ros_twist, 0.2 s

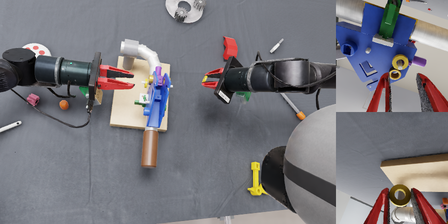R 436 -76 131, 37 39 -84, -87 47 -16, 21. L 416 137 160, -13 -99 3, 95 -13 -29, 27. Camera 153 198 700, 31 -25 -92, -10 -97 24

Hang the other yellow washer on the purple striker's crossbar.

right_twist: {linear: {x: -0.110, y: 0.206, z: 0.090}, angular: {x: -0.29, y: -0.29, z: 0.95}}
right_gripper: {position: 0.000}
left_twist: {linear: {x: 0.000, y: 0.000, z: 0.000}, angular: {x: 0.00, y: 0.00, z: 0.00}}
left_gripper: {position: 0.027}
